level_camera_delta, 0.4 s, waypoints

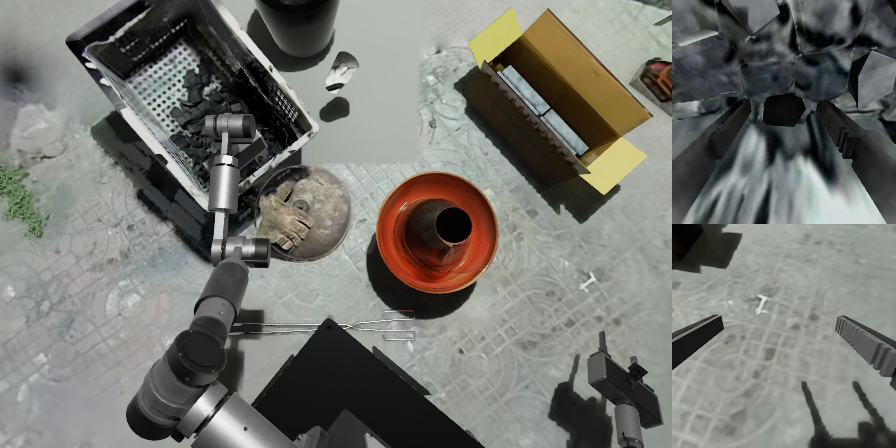R 730 1043 -201, 45 69 56, 77 1 -63, 92. L -250 1145 291, 5 100 -6, 77 0 64, 56. Base. Camera 1238, 0 99 12, 100 0 0

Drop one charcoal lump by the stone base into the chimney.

R500499500500500500500 L501507499501501501444 B500500500
